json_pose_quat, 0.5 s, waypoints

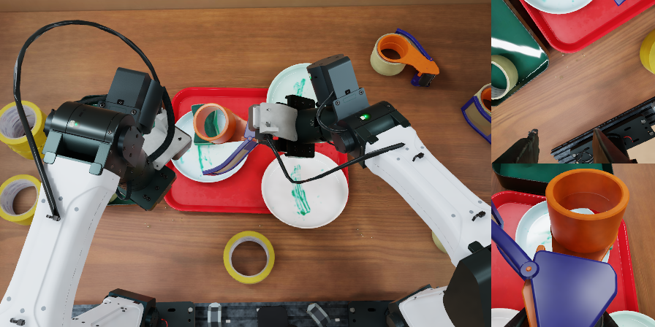R 330 10 194, 21 69 -69, 96 -2 28, 37. L 212 203 254, 6 3 -100, -57 -82 -6, 35. Camera 27 36 890, 33 1 -94, 0 -100 -2
{"right": {"position": [0.330, 0.010, 0.194], "rotation": [0.169, -0.620, -0.679, -0.357], "gripper": 0.037}, "left": {"position": [0.212, 0.203, 0.254], "rotation": [0.023, -0.953, 0.300, -0.026], "gripper": 0.035}}

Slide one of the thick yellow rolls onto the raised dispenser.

{"right": {"gripper": 0.000}, "left": {"position": [0.180, 0.147, 0.221], "rotation": [0.008, -0.965, 0.261, 0.015], "gripper": 0.036}}
